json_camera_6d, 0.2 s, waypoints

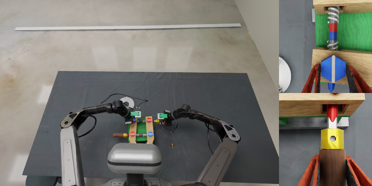R 162 203 1149, -52 41 75, -3 -89 46, 29. L -46 187 1121, 36 46 81, -1 87 -49, 32. Camera 1212, -2 -50 -87
{"right": {"position": [0.162, 0.203, 1.149], "rotation": [-0.853, -0.222, -0.472, -0.026, -0.886, 0.463], "gripper": 0.029}, "left": {"position": [-0.046, 0.187, 1.121], "rotation": [0.934, -0.170, -0.314, -0.006, 0.871, -0.491], "gripper": 0.032}}

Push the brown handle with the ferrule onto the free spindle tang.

{"right": {"position": [0.159, 0.203, 1.150], "rotation": [-0.849, -0.228, -0.477, -0.023, -0.885, 0.464], "gripper": 0.000}, "left": {"position": [-0.046, 0.187, 1.121], "rotation": [0.934, -0.170, -0.314, -0.006, 0.871, -0.491], "gripper": 0.000}}
